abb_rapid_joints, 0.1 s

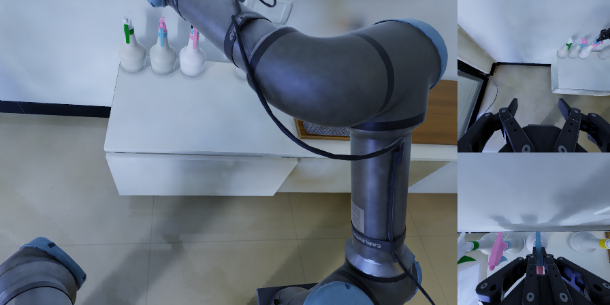R joints -64 -129 -62 -65 84 27, 808 -92 196, 30 0 -95, -3 -100 -1, 14. L joints -45 -53 -111 -85 72 40, 372 371 418, 48 2 -88, 3 -100 -1, 88. Camera 10 -20 734, 52 -20 -83, -10 -98 17
T_ROB_R: MoveAbsJ [-63.9,-129.0,-61.6,-64.7,83.6,26.8], vmax, fine, tool0;
T_ROB_R: g_MoveTo 14.1;
T_ROB_L: MoveAbsJ [-44.7,-53.1,-110.6,-84.7,72.2,40.1], vmax, fine, tool0;
T_ROB_L: g_MoveTo 87.6;

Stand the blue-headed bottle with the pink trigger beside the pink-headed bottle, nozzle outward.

T_ROB_R: MoveAbsJ [-64.0,-129.2,-61.4,-65.3,83.6,26.8], vmax, fine, tool0;
T_ROB_R: g_MoveTo 48.3;
